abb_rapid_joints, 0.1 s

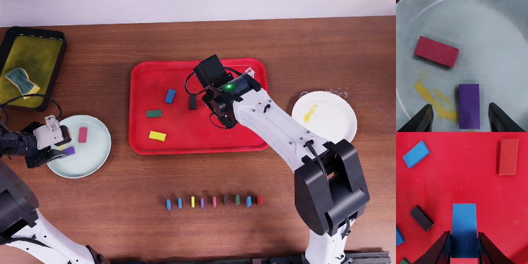R joints 30 114 90 -49 13 80, 406 -53 103, 36 -4 -93, -73 -63 -26, 19. L joints 35 118 80 -57 29 108, 333 388 43, 22 -43 -87, -94 -34 -7, 46. Camera 27 28 902, 36 -1 -93, -4 -100 0
T_ROB_R: MoveAbsJ [29.6,113.5,89.8,-48.6,12.5,79.5], vmax, fine, tool0;
T_ROB_R: g_MoveTo 19.3;
T_ROB_L: MoveAbsJ [35.2,118.2,80.2,-57.2,28.7,107.9], vmax, fine, tool0;
T_ROB_L: g_MoveTo 45.9;

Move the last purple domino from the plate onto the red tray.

T_ROB_R: MoveAbsJ [28.7,111.0,87.0,-48.6,10.4,80.8], vmax, fine, tool0;
T_ROB_R: g_MoveTo 12.5;
T_ROB_L: MoveAbsJ [35.2,121.5,79.9,-56.9,28.5,107.4], vmax, fine, tool0;
